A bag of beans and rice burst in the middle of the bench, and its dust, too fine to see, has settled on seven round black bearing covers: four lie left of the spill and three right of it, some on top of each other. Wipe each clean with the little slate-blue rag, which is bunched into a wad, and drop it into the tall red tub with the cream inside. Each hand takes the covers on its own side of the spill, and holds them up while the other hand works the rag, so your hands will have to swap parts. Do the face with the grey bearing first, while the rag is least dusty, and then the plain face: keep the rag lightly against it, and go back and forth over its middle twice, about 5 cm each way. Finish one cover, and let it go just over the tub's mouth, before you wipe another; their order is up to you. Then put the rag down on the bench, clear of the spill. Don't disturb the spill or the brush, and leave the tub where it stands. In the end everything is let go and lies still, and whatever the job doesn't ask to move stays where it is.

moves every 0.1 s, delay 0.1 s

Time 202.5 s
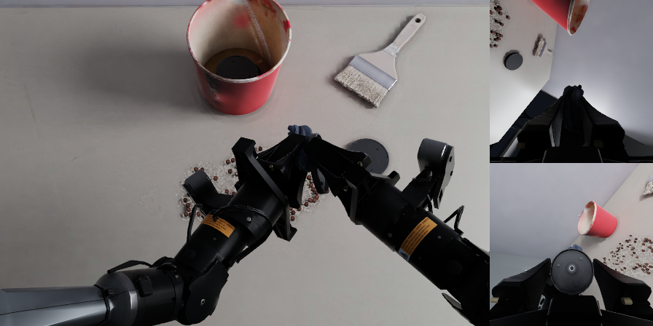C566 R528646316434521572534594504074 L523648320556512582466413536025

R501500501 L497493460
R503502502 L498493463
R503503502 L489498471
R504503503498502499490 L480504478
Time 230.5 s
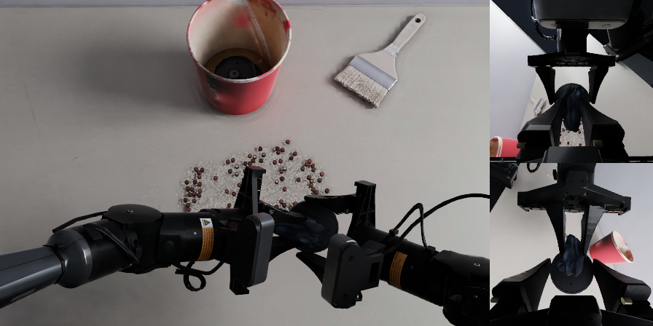C566 R526674303429552547512443581074 L528670300588544516487555418025

L526501501
L523502501
L507502502
L491502504
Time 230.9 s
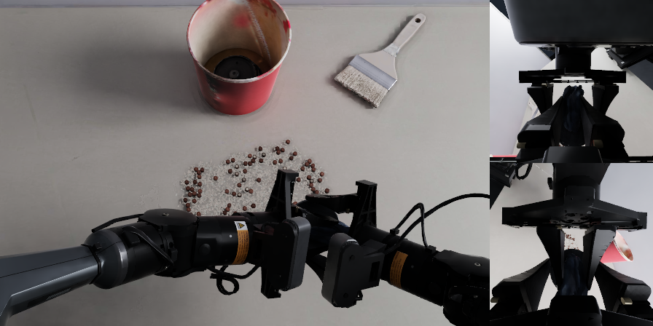C566 R526674303430553548512443581074 L535669299588544516487556418025

L474502505
L461501506
L465501506
L470500505
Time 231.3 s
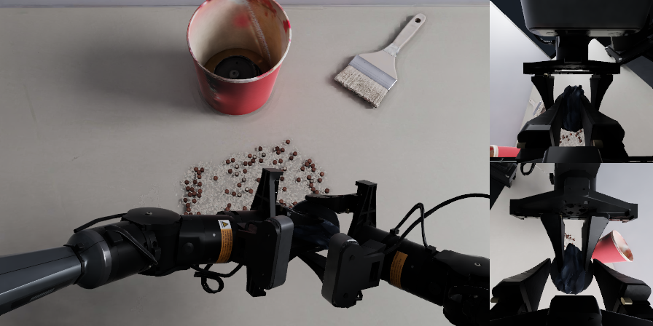C566 R526674303429553547512443581074 L528670300588544516487556418025

L474499504
L477491497
L482482489
R496496514499503501490 L487485487500500501490
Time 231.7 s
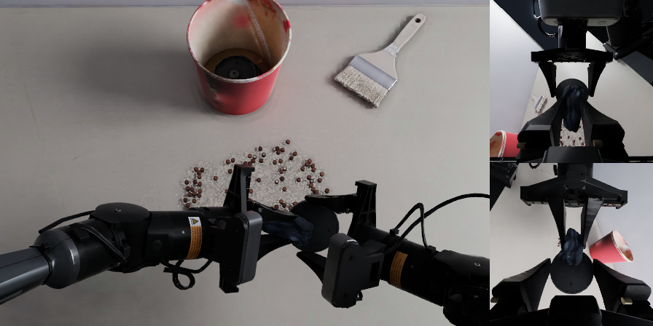C566 R526674303429552547512443581074 L520668300588545517487556418025

R493492529498507502490 L488492490499500501490
R491491540497509502490 L488499492498500501490
R494497532497508501490 L491500494
R495500532496510501490 L491503495499500501490
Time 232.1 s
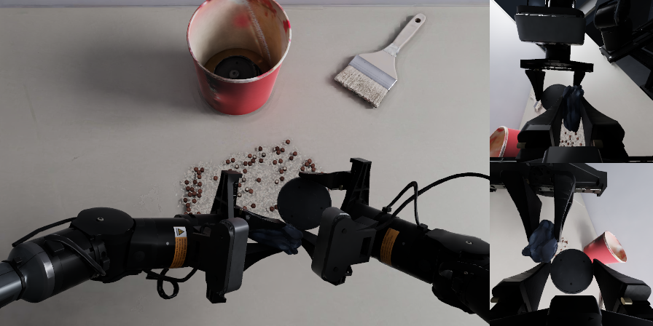C566 R523669313430550551519444580074 L516667297587546516487553416025

R493501535495511501490 L492506495497500501490
R492499541494513501490 L491510494496500501490
R494501532495510500490 L493507495
R494502532495511501490 L493510495496501500490
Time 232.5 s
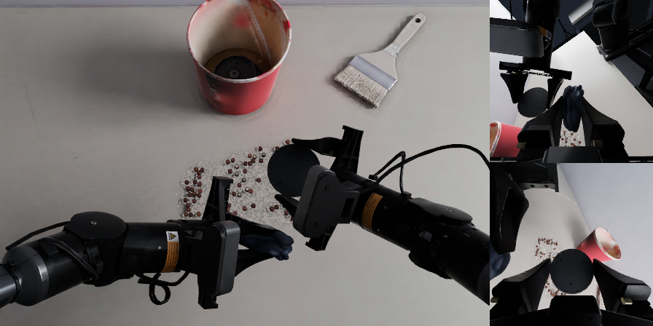C566 R520667323434549556529447580074 L514669295587548515488549414025

R493503535494513503490 L493514496495500500490
R491501541493514503490 L492518496493500501490
R494503531494511502490 L494515497495500501490
R493503531494511502490 L494515498494500501490
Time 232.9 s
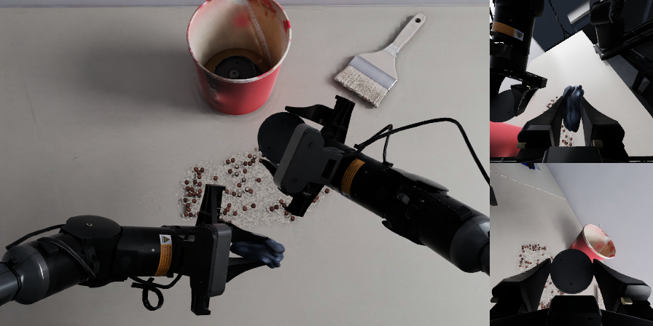C566 R516665336440549563543453577074 L511674294586549511488542410025

R492503533493512503490 L494518497493500501490
R490502539492514504490 L493521497492500501490
R493503529494510502490 L495517497494500501490
R493504529493511503490 L496516497494500500490
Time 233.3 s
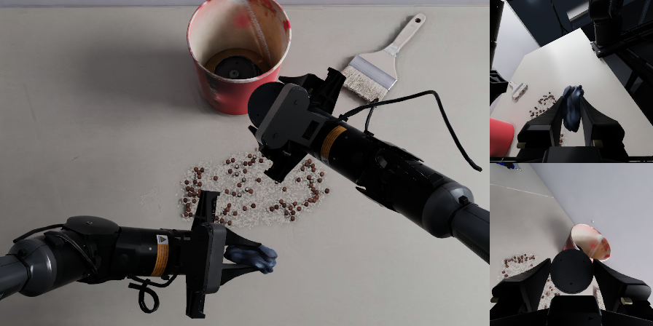C566 R513664346444549567554460574074 L509680293586551508488534407025

R492504533492512504490 L496518498492499500490
R491503535492513505490 L496519498491499500490
R490503537490513506490 L496520498490498499490
R489504537489514508490 L496521498489498499490
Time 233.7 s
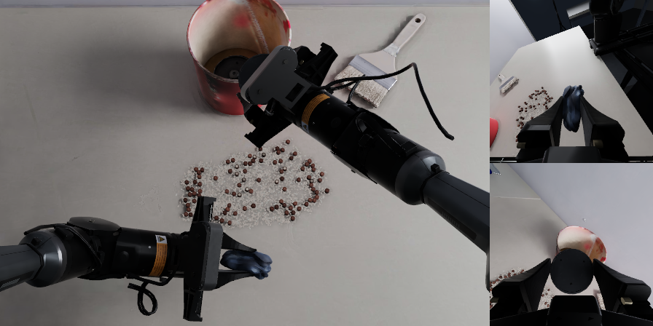C566 R510662358450550571566469568074 L508686292585552504490525404025

R491505530490511506490 L497517499491499499490
R492507528489511507490 L498514499492499498490
R493509525489510507490 L499511499492499498490
R493509523490508507490 L500510499493499498490
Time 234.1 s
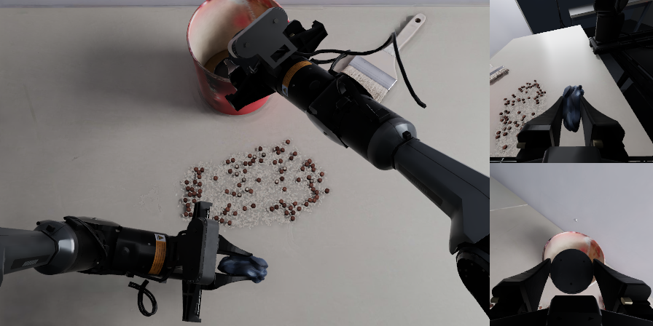C566 R506662369455551573577481560074 L506692292586552500492513401025

R496510516492505504490 L500507499495499498490
R497510513493504502490 L500505500496500498490
R499510512494504502490 L500504500497500498490
R500510512494504502490 L500504500497500498490
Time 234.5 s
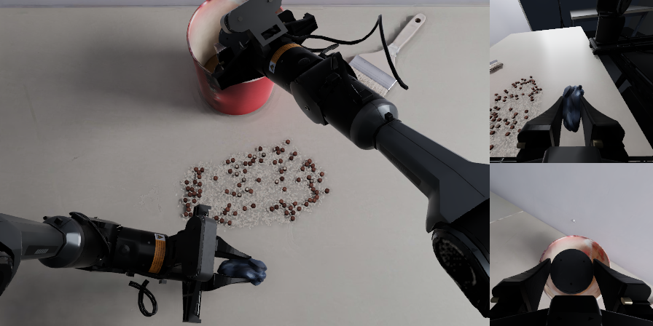C566 R503663375456553572582492556074 L506695292587550498494506400025

R501509511495504502490 L501503500
R502509510495503502490 L501503500498500499490
R502509509495503502490 L501502500
R502509509495503501490 L501502501498500498490
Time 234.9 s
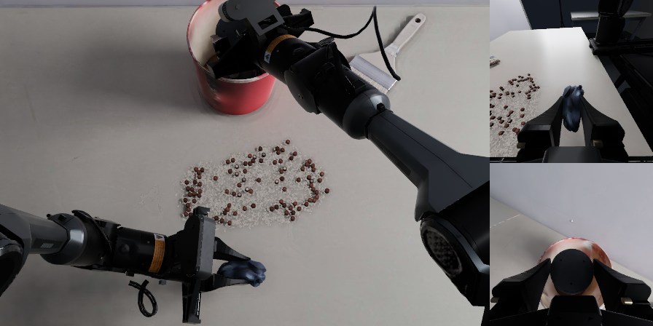C566 R502663378456554572584497553074 L506696291587549497495502400025

R501508508496502500490 L501502502
R502508505497502500522 L501500502
R503508503497501499522 L502499502
R504508502497501499518 L502498502
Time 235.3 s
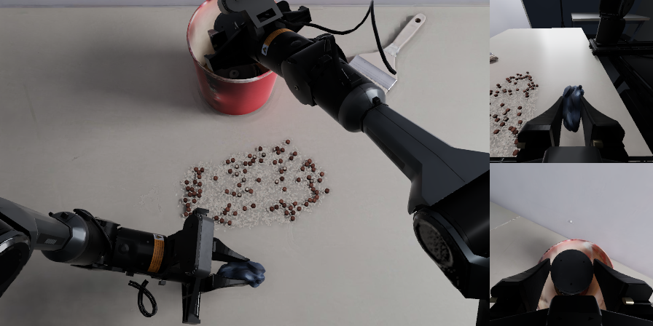C566 R501663380456554572585500552084 L506697291587548496496500400025

R504509501498500498500 L502498501
R505511500497500497500 L502498502
R505512500497500497500 L502499501
R504510500498500498500
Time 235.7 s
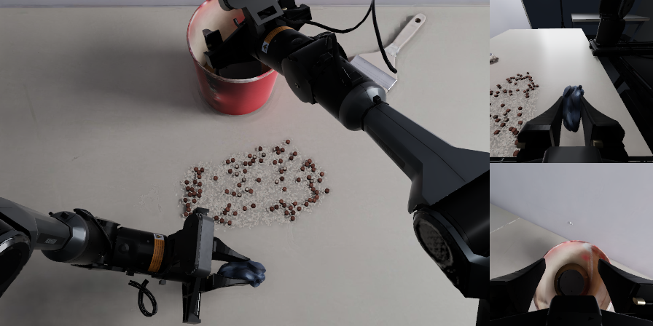C566 R502663381457554572586500551094 L506697292588548496496500400025

R502507500
R501503499
R501502499
R501502499
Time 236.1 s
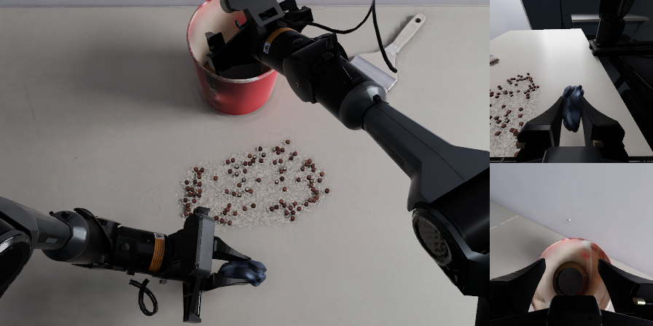C566 R502665381457556571586500551094 L506697292588548496495501400025

R500502499
hold
hold
hold
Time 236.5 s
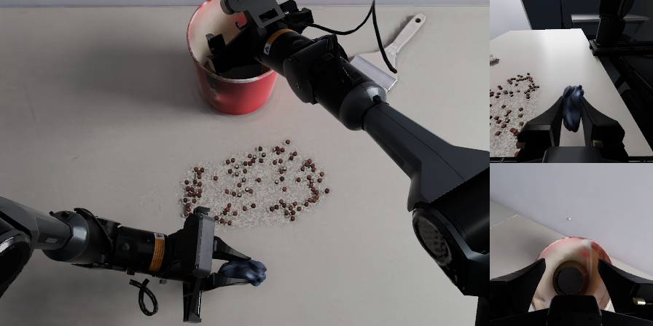C566 R503666381457556571586500551094 L506697292588548496495501400025

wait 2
R507493489 L500512500
R514488477 L500523501
R512486480 L500520501
R514480477 L500515501
R516479473 L500512501
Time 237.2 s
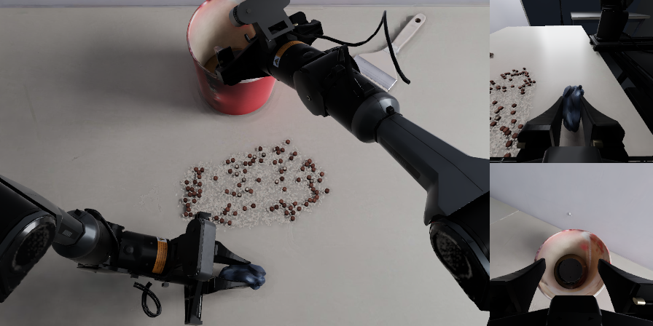C566 R506665374458558570586500551094 L506703292588548496495500400025

R516482474 L500510500
R516483473 L500508501
R517485472 L500506501
R515487475 L500503501
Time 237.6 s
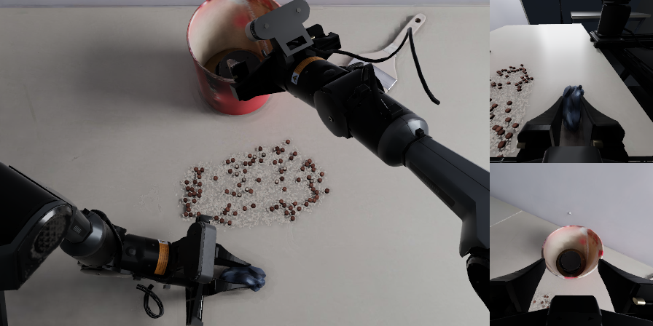C566 R513661364458558570586500551094 L506706292588548496495500400025

R511489481
R506490490 L499501500500500501540
R502492496 L499501500500500501540
R501492499 L499501500500500501540
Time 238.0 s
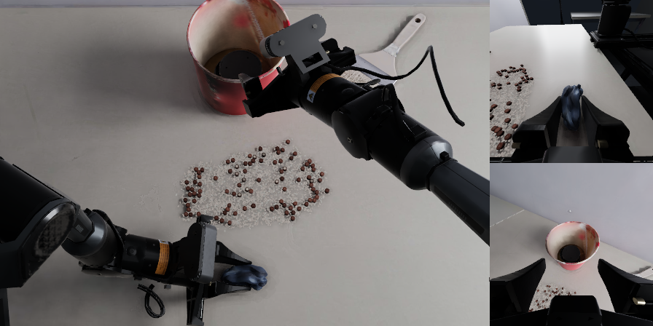C566 R515660359458557570586500551094 L506706292588547496495501400042

R500492500 L499501500500500501526
R500493500 L499501500500500501511
R500493500
R500494500
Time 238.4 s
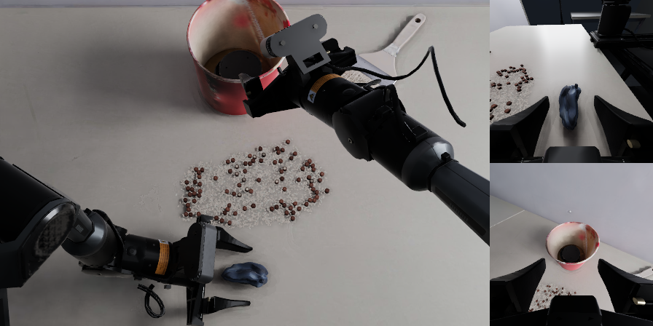C566 R515659359458557570586500551094 L506706292588547496495501400077

R500496500
hold
L500490500
L500480500
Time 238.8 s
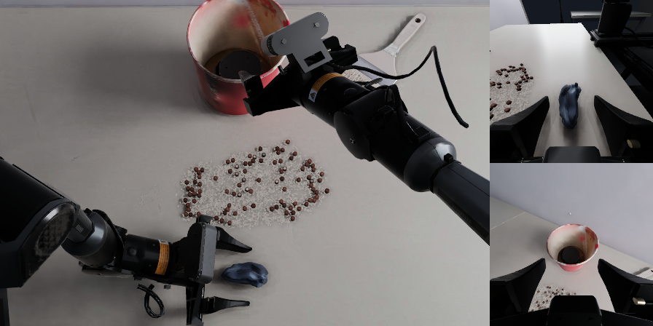C566 R515658359457556571586500551094 L506706292588548496495501400077

L500468499
L499465496
L499468494
L498475494
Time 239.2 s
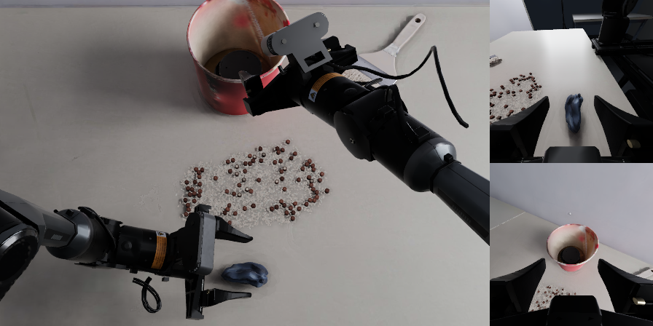C566 R515658359457556571586500551094 L507697293588547498496502400077

L498480495
L498483496
L499485497
L500487498
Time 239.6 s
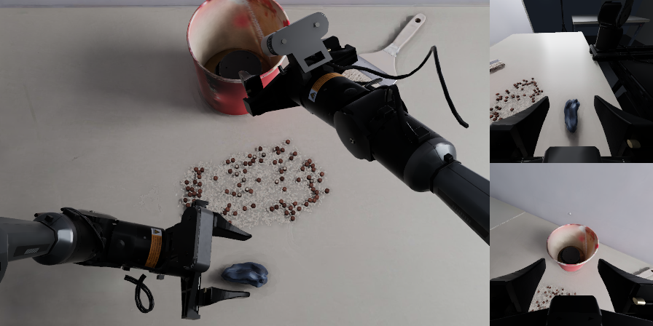C566 R515658359457556571586500551094 L506690292588548497496501400077

L500489498
L500490498
L500490498
L500490498
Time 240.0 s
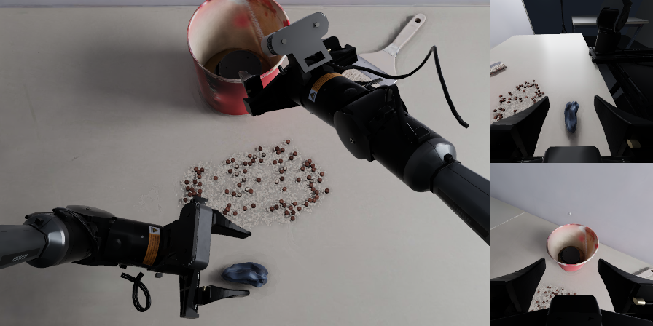C566 R515658359457556571586500551094 L506687292588548497496501400077

L500492499
L500496499
L500498499
L500498499
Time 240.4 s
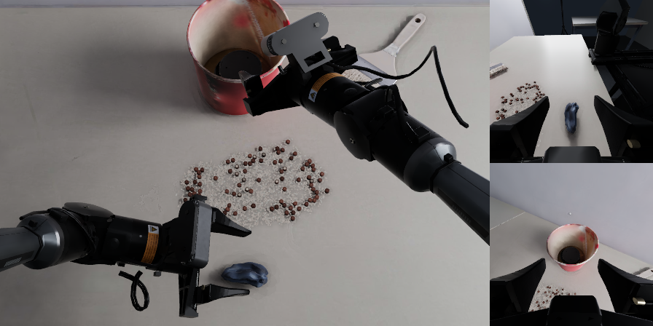C566 R515658359457556571586500551094 L506685292588548497496501400077

hold
hold
hold
hold
